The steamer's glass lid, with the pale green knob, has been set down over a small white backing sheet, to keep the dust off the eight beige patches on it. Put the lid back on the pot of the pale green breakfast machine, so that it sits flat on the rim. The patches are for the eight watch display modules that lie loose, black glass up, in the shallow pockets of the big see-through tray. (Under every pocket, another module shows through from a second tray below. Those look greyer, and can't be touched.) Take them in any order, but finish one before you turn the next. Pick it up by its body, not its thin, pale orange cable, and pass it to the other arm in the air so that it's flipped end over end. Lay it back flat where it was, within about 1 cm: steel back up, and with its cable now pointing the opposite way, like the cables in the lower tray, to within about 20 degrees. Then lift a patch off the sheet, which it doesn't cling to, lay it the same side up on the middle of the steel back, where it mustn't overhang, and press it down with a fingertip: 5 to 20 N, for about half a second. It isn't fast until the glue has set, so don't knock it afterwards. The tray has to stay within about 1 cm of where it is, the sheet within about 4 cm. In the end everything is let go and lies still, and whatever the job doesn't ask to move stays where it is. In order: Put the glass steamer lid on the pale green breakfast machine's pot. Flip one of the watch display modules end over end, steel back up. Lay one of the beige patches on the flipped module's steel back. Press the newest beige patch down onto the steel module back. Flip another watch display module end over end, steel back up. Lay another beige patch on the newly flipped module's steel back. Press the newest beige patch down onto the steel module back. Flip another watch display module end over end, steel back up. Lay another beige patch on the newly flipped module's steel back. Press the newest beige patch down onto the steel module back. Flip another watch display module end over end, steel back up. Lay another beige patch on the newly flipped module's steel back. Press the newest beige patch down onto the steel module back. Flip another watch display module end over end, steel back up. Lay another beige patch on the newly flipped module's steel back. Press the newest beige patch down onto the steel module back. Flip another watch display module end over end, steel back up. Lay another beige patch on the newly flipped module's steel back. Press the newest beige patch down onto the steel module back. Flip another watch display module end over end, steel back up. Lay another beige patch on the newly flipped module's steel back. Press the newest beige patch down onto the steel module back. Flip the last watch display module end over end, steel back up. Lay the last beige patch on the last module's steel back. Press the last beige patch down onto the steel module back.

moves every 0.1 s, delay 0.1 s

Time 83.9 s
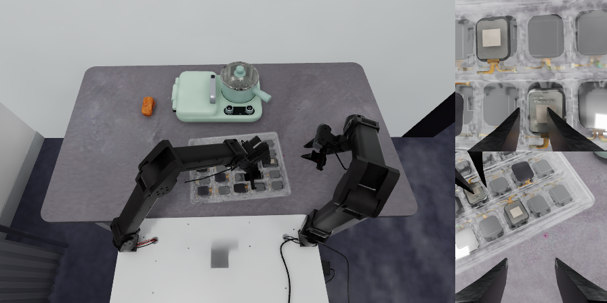C562 R569702359443579522537500593043 L529726350538591515510512401024

L494512497498500503500
L496507498499500501500
L499494500500500500500
L502481501501499498500
L501475501
L502470501
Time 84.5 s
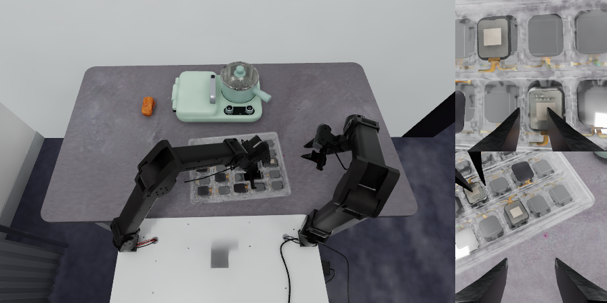C562 R569702359443579522537500593043 L529722350539591516511513401024

L496483511498499499500
L489496521496499500500
L485504528495499500500
L485506528494500500500
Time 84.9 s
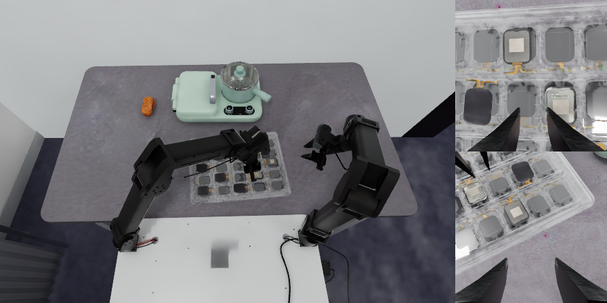C562 R569702359443579522537500593043 L526718358539591515513510401024

L492503514496501499500
L494502512496501499500
L495502512496501499500
L492503515496500499500
